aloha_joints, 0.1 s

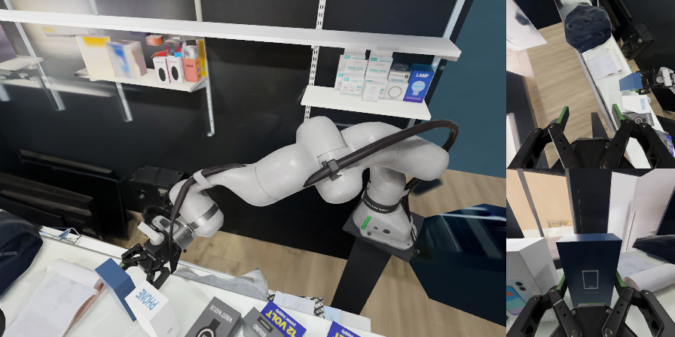R joints 75 63 -33 -83 147 113 -133, 453 268 99, 0 100 -9, 100 0 1, 91. L joints 5 -63 7 -159 0 127 11, 354 533 394, 51 -2 -86, 1 -100 2, 91. Camera -55 363 814, 47 -62 -63, -80 -60 0
[0.089, -1.101, 0.117, -2.781, 0.007, 2.215, 0.187, 1.00, 1.305, 1.105, -0.579, -1.445, 2.567, 1.971, -2.328, 1.00]

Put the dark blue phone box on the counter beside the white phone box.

[0.089, -1.101, 0.117, -2.781, 0.007, 2.215, 0.187, 1.00, 1.317, 1.061, -0.584, -1.547, 2.555, 1.921, -2.351, 1.00]
